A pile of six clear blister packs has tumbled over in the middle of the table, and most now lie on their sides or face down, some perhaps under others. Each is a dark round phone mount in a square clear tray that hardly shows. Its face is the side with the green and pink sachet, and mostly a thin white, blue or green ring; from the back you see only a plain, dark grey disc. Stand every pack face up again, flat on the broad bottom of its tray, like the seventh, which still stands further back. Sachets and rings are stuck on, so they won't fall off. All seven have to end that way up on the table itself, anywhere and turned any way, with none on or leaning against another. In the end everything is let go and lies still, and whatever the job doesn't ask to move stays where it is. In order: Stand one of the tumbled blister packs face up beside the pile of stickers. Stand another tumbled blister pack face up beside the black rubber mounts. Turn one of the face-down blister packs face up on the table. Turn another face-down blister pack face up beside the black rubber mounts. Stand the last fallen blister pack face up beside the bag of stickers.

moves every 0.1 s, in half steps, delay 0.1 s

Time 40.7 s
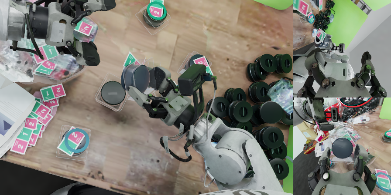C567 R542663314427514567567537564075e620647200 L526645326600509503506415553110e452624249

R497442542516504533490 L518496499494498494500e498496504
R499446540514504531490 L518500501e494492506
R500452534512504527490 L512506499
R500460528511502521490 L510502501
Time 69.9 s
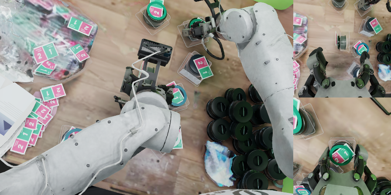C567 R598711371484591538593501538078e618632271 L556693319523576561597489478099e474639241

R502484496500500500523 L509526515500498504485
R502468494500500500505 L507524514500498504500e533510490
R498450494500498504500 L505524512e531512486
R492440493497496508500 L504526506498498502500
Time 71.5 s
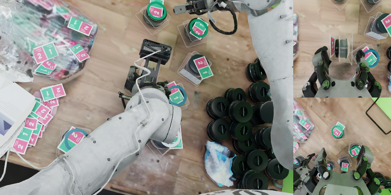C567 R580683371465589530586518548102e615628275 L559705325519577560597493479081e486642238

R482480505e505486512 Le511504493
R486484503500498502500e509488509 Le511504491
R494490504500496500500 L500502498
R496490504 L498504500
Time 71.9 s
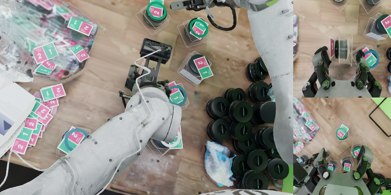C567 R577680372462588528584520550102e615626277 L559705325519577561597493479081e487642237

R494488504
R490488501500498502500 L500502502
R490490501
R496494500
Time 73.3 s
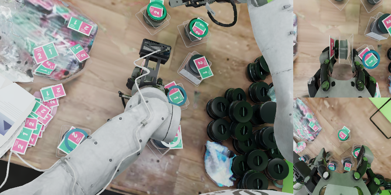C567 R575678372461588528584521550102e615625278 L559705326519577561597493479047e487642237

L500500500500500500460
L498470500504508504490
L496440500508516507490
L500436504510516505490
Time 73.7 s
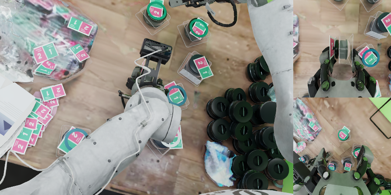C567 R575678372461588528584521550102e615626277 L558701325520577561596495474047e484642238

R495496490498508506500 L494452500513522509490
R489492479497514510500 L488462495517530513490
R484488463499522516500 L480464493519534513490
R479484451501528520500e524558435 L478462493517534513490
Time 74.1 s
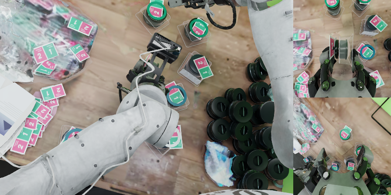C567 R573676369458585531587528541102e616631272 L556692325527572564590506456047e474639239

R476482438502526524500e529560424 L476466492517530513490
R476482434504520524500 L478466495517530513490
R483490455503512518500 L486478495511520509490
R481488455505504518500 L486478497512518507490e470490494
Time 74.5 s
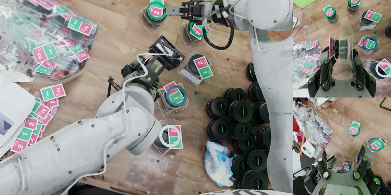C567 R569672358450578539587541528102e619641259 L552687324533568565579518441047e464636240

R473478446509502523500 L486478493513522509490e464486492
R474482444507500522500e526526440 L480480493511520509490
R476482442507492522500e534518446 L480478493511524509490
R478482438509484523500 L478472493515528511490
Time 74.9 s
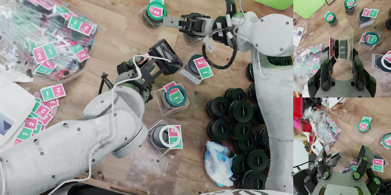C567 R564667347438566541578553532102e621646248 L549683322540565565567527431047e457632239

R485488457505488516500 L482480497511518509490
R489490461505484514500 L484480493511520509490
R481482455507474518500e533498484 L481474491515528511490
R481486451505470518500e541494493 L470470492519532513490
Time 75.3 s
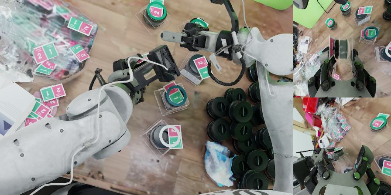C567 R559663337423554534564562545102e625647243 L545679321546562563552539424047e449627239

R485490455505468516500 L470470492519532513490
R483492459503466514500 L471470490517532513490
R484492465501466514500 L471470490517532513490
R484490471501466514500e536478534 L471470490517532513490
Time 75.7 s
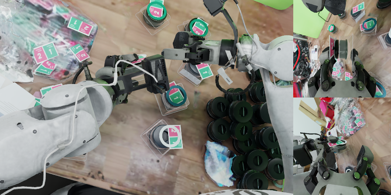C567 R555661328411544515543567560102e630645244 L539673319555559559529552420047e440618239

R484492471501468512500e541474541 L471472490517532513490
R490496475501468508500 L472470492519532513490
R488496475501468510500 L470470492519532515490
R487494483499474510500 L473472490517530513490
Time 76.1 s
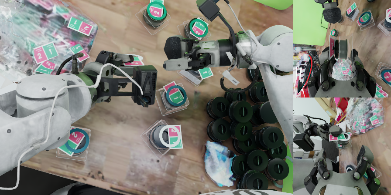C567 R552659321407535493521570569102e635641251 L534667317563557552505564423047e433610238

R485496487500478506500e517472541 L474474492515526511490
R487496491500484504500e528470538 L482482495509518509490
R492506495500490500500 L488490497506510504490
R486506497500492502500 L494492496504506502490
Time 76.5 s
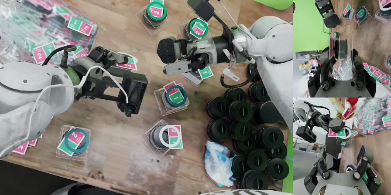C567 R550658319407532482511571570102e636638257 L530663316567557548491570429047e430604237

R484504497500494502500 L496496496502504502490
R484502497500494502500e517480521 L498494498502504502490
R486502495e525474524 L498496498502504502490
R492508497502496498500 L496496498504504502490
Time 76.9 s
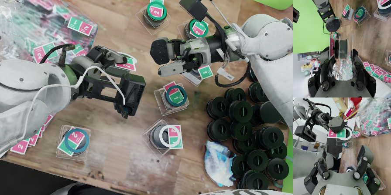C567 R547659318407530478507571570102e636636260 L529663316567558547488570430047e429603236

R490504495502494500500 L496496496
R492500499 L498496498
R496500500e507490509
Re510490507
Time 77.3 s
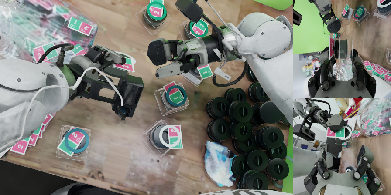C567 R546659317408530476505571570102e637634262 L529663315567558547487571431047e429603236

hold
hold
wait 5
R484506499
R470512498498502502500
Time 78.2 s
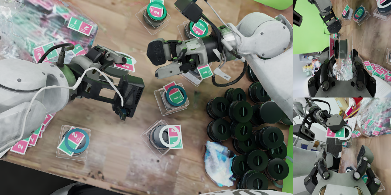C567 R545660317408530476505571571102e638633263 L529662315567558547487571431047e429602236

R458512491
R463514490e490502503
R467512488e494500504
R474510492
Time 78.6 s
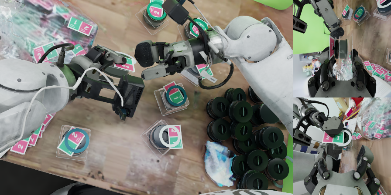C567 R538662316407529477505571570102e635634263 L529662315567558547487571431047e429602236

R478506495
R482502495500502502500
R484502495
R484504493
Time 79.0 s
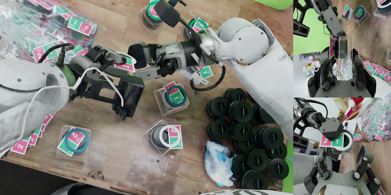C567 R535663316407529478505571570102e633635263 L529662315567558547487571431047e429602236

R484504495
R484506493
R490504495
R494502496
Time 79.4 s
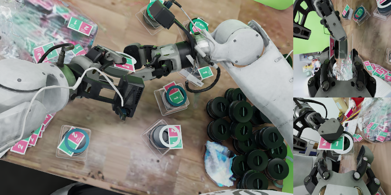C567 R532664315407529478505571570102e632635263 L529662315567558547487571431047e429602236

hold
hold
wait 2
R498500498500500500460
R498500500500500500460
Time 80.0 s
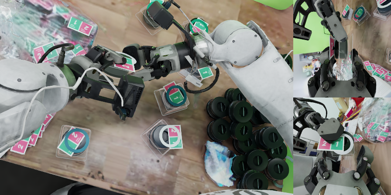C567 R532664315407529478505571570090e632635263 L529662315567558547487571431047e429602236

R500500500500500500460
R498498498500500500460
R498498498500500500460
R498498500500500502460
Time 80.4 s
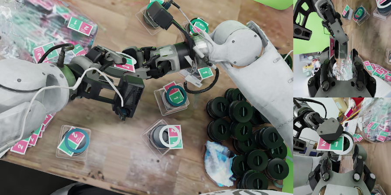C567 R532664315407529478506571570071e632635263 L529662315567558547487571431047e429602236

hold
hold
hold
hold
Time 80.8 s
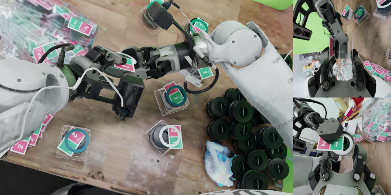C567 R532664315407529478505571570071e632635263 L529662315567558547487571431047e429602236

L500500500500502500526
L500500500500502500526
L500500500500500500522
R504504500 L500502500500500500505
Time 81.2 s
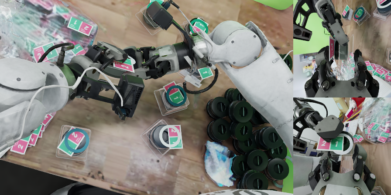C567 R531664315406528478504571570071e632636263 L529662315567557547487571431071e429602236

R504504502
R504502502
R504502502
R511522523510512505490 L485490487
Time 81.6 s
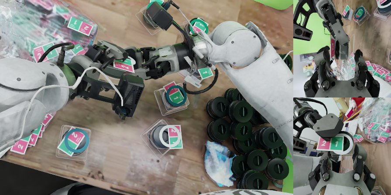C567 R532664314407528478505571570071e632636262 L529662315568557546487571431071e429602236

R517542541517522511490 L471476478498498500500
R516538527510518507490 L477478484
R516540527510520503490 L486476499496490494500
R517542541518526503490 L486470505491482489500
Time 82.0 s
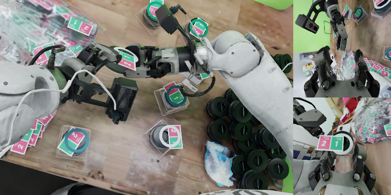C567 R534671322403525494512563577071e632638258 L525658313567557547490570429071e426598232

R514534525510518503490 L488476505492486493500
R510534525508520499490 L499478514492486493500
R513542541516528495490 L504474524491480489500
R519552541517532489490 L510468531491478487500
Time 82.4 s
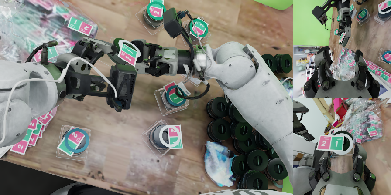C567 R538680330405526514527554580071e632641254 L524654315564557551504564424071e426598232

R517550539515530487490 L512470529491480487500
R514544537517526483490 L514474529491482489500
R514542535517526481490 L512476529491482489500
R510538529515524479490 L510478527493484491500
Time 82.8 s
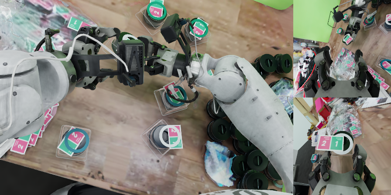C567 R543690339414535537550539578071e631644249 L526650321561556556520557420071e428600235

R509538523513520479490 L508482527495484492500
R505532520513518479490 L508482525495486492500
R505530520513516479490 L507484522492486493500
R501526514511514481490 L507484520494488494500
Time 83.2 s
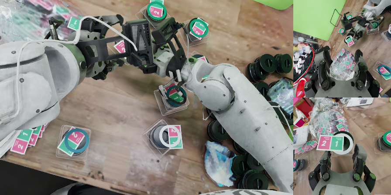C567 R545697345427544553566521572071e630645246 L527647325558556559532551420071e430603238

R501526514511512481490 L507484520496488494500
R499528510511510481490 L505486520494488494500
R500528506509510483490 L507486518494488494500
R500524504507508486490 L505486518496490494500
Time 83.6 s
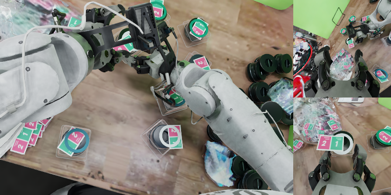C567 R547703348439549563574506567071e627646246 L529645328555556561540546421071e432605240

R498522502505506488490 L505488514496492496500
R498516502503504492490 L501492512498494498500
R494510500 L503492510498496498500
R496508502 L501492510498494498500
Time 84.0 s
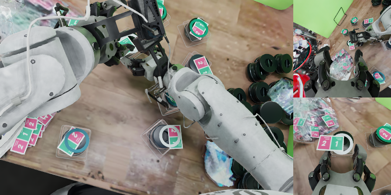C567 R547706348444551566576500565071e625646246 L530644330554557562545543421071e433606242

R498512502 L501490510498494496500
R498512502 L503492508498494496500
R498512500 L501492510498494498500
R496506500 L502494506
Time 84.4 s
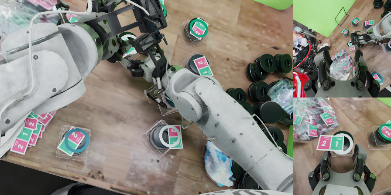C567 R547709348444551566576500565071e624646246 L530643331553557563549541423071e434607243

L500494506
R496498502 L500496504
R496496502 L500498502
R496498500 L500498502
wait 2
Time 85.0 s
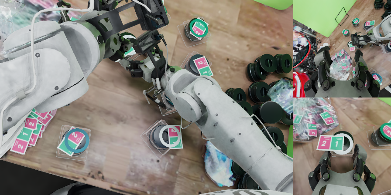C567 R547709348444551566576500565071e624646246 L530642332553557563549541423071e434607244

hold
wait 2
R500498500500500500526
R500498500500500500526
R502500500500500500523
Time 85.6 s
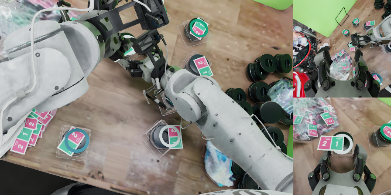C567 R546709348444550566576500565081e624646246 L530642332553557563549541423071e434607244

R504504500500500500506
R502504500
hold
hold
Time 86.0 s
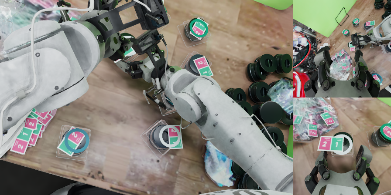C567 R546709348444550566576500565096e624646246 L530642332553557563549541423071e434607244

R511460487498504498500
R522420475496510498500
R519390479496516500500
R511386485494522498500
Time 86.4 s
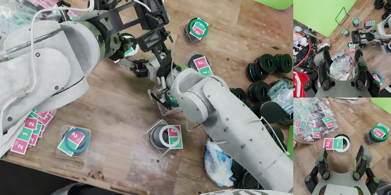C567 R550697345450554568581500559096e628646242 L530642332553557563549541423071e434607244

R503378492494524498500
R498376494496524498500
R496422498498512500500e482504499
R490468499e486504495
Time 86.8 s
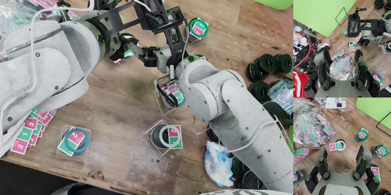C567 R550675344461557573588500547096e629647241 L530642332553557563549541423071e434607244

hold
R502504498
hold
hold
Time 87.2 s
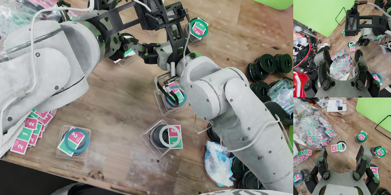C567 R551675344461557572588501547096e628647240 L530642332553557563549541423071e434607244

hold
hold
hold
hold
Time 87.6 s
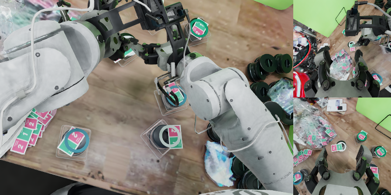C567 R551675344461557572588501547096e628647240 L530642332553557563549541423071e434607244

hold
hold
hold
hold
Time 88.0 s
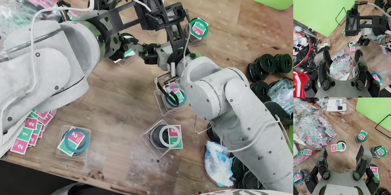C567 R551676344461557572588501547096e628647240 L530642332553557563549541423071e434607244

hold
hold
hold
